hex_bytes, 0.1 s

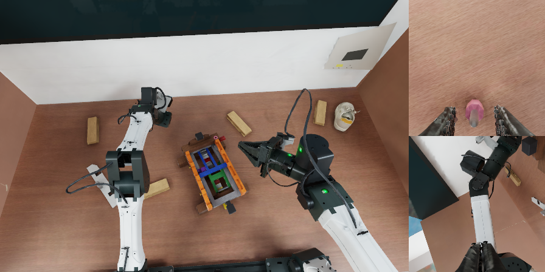R 107 555 275, -79 27 56, -6 87 -49, 0. L -182 825 545, 17 86 47, 94 0 -33, 32. Camera 865, -1 88 48, 100 1 0

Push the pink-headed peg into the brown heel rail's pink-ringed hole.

800800800800800800FFF800800800800800800FFF
